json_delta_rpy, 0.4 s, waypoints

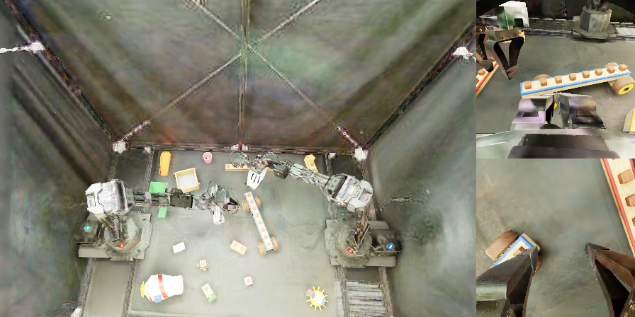R 237 -50 89, -2 25 -97, 93 -35 -11, 50. L 120 7 101, 11 -87 -48, -99 -13 1, 0. Camera -219 11 1244, 44 0 -90, 3 -100 2

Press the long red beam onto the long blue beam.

{"right": {"position": {"x": 97.2, "y": 12.6, "z": -28.6}, "rotation": {"roll": 13.3, "pitch": -9.5, "yaw": 21.5}, "grip": 0.97}, "left": {"position": {"x": 0.1, "y": 0.0, "z": 0.0}, "rotation": {"roll": -0.1, "pitch": -0.1, "yaw": -0.1}}}
